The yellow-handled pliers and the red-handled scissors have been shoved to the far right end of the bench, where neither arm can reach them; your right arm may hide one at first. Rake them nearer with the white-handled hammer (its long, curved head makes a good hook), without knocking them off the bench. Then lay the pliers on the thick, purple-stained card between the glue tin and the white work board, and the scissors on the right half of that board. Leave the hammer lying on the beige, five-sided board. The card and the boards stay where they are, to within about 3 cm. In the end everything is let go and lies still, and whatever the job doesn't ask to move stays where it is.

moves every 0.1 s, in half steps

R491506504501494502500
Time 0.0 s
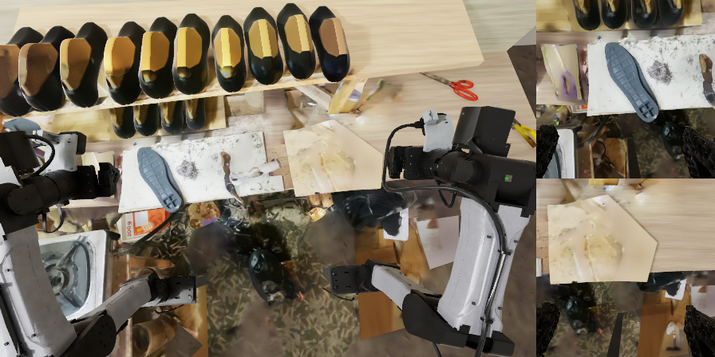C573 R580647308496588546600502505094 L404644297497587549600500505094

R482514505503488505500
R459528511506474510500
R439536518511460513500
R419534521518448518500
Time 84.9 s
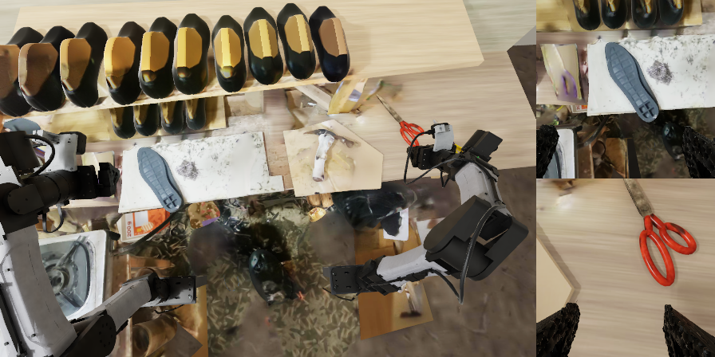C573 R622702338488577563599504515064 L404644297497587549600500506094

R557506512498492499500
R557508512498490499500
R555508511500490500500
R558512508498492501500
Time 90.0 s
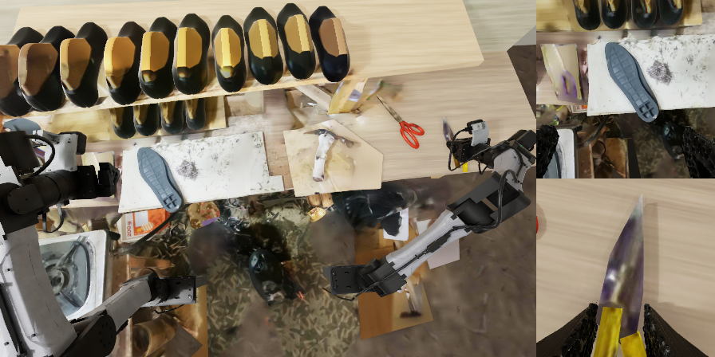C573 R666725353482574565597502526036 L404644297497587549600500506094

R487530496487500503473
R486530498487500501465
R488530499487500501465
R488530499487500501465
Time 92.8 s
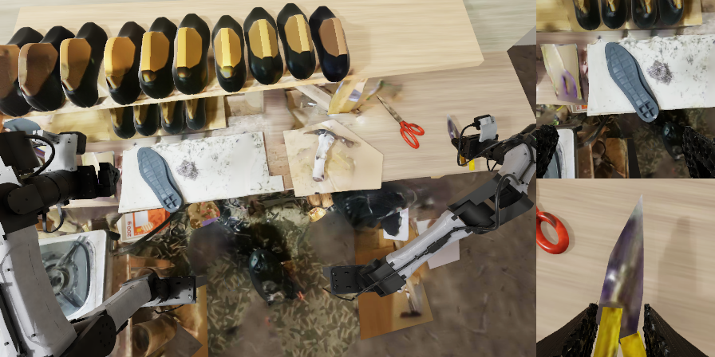C573 R664714352480576562597505526036 L404644297497587549600500506094

R508430502506500487490
R505446504505500489490
R501470502502500494490
R502490501
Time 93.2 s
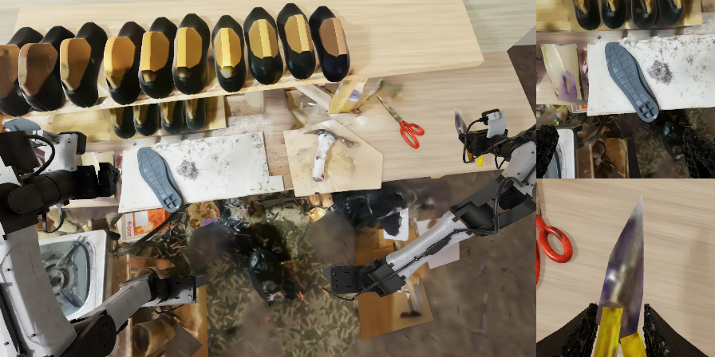C573 R665707352483575564597500525036 L404644297497587549600500506094

R500494500
R501494502
R501492502
R501492502
R501492502
R501492502
R501492502
R501492502
R501492502
R487480501
R473470499
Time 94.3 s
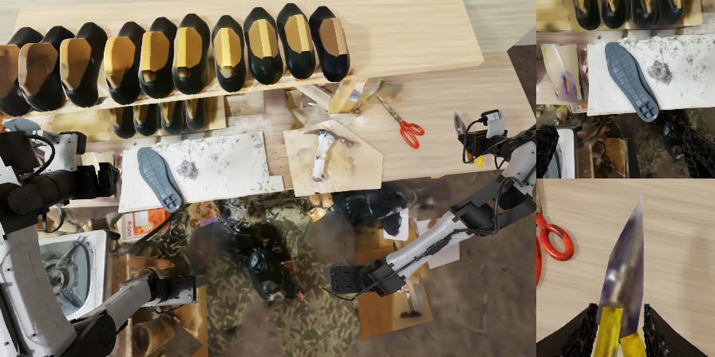C573 R664708351482576563597502525036 L404644297497587549600500506094

R449458498
R437444501506500493490
R435444511507500491490
R426454519508498492490
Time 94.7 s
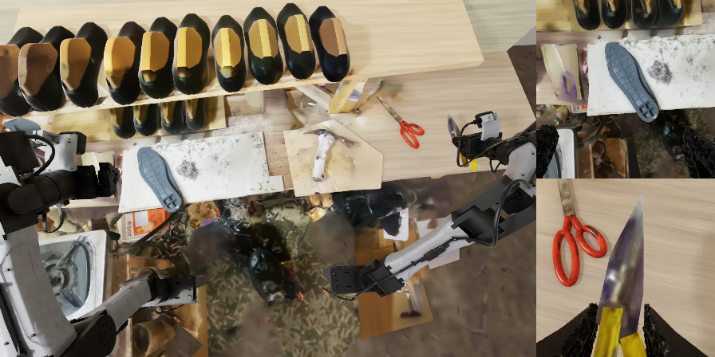C573 R654701347482577561597503525036 L404644297497587549600500506094

R424470520508500492490
R419488515506500493490
R446492516506502493490
R449486519508502492490
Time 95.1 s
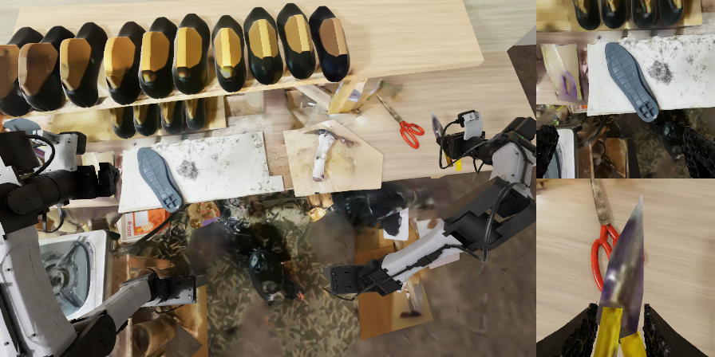C573 R641700346480577560596504527036 L404644297497587549600500506094

R445484518508502492490
R428484511508502494490
R445482518508502494490
R445480520510502493490
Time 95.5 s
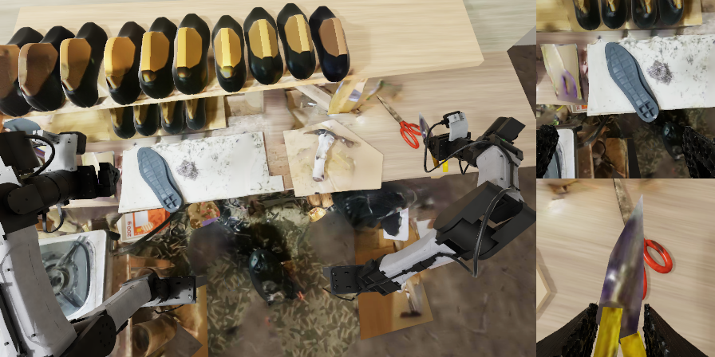C573 R629699345481577560596503527036 L404644297497587549600500506094

R443484517508504492490
R426490510506504493490
R443488517508502494490
R443484519510502494490
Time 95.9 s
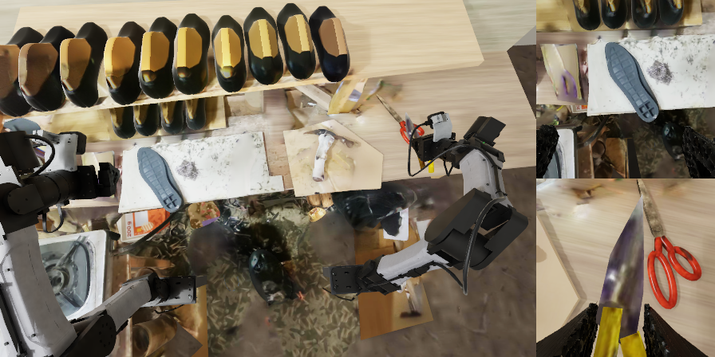C573 R617698343481577560596502528036 L404644297497587549600500506094

R444486515510504494490
R426490510508504494490
R444488515507504496490
R445484518508504494490
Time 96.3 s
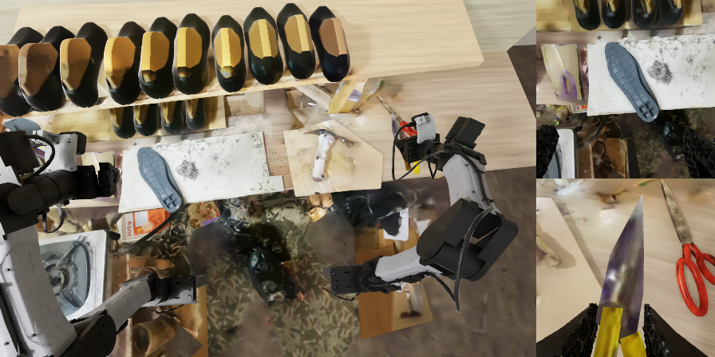C573 R606697342480578560596502529036 L404644297497587549600500506094

R445486518508506494490
R428490511508506494490
R442488515507504496490
R446486516509506496490
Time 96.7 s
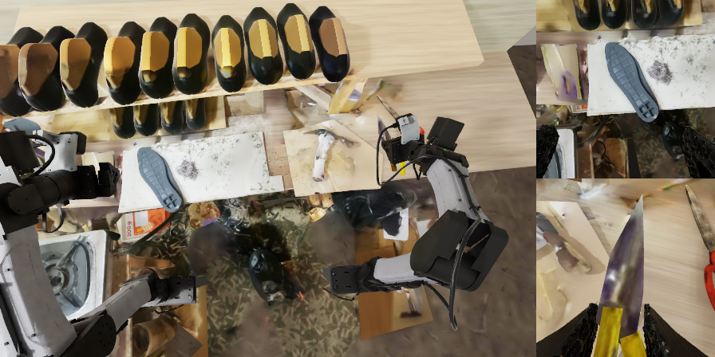C573 R594697341480578559595501530036 L404644297497587549600500506094

R445488518510508494490
R428492513508506494490
R441490517509504496490
R447488518511506497490
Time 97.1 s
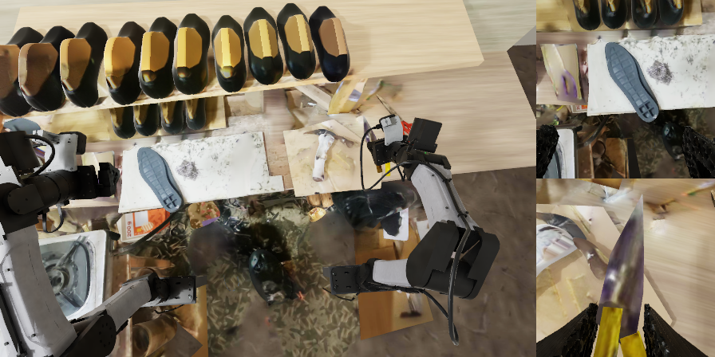C573 R582696339480579559595501531036 L404644297497587549600500506094

R445490518511508497490
R429492515510508494490
R440488521511506497490
R444488522511508497490
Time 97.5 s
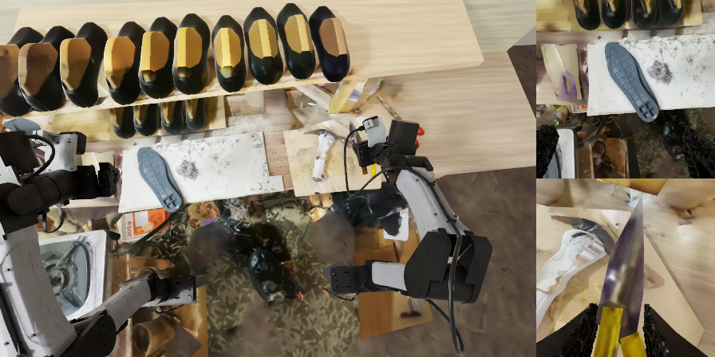C573 R571697338479579558595501533036 L404644297497587549600500506094

R443490524511510497490
R430494520512510495490
R440492521513508497490
R444490522513510497490
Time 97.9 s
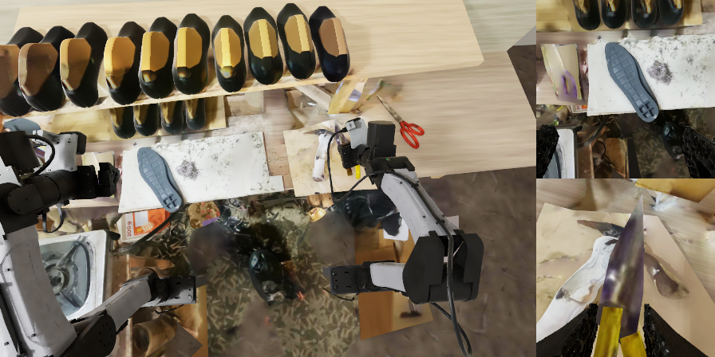C573 R559698337479580557594501533036 L404644297497587549600500506094

R443488524513512497490
R426490525515510498490
R439490524515508500490
R442492527513510499490
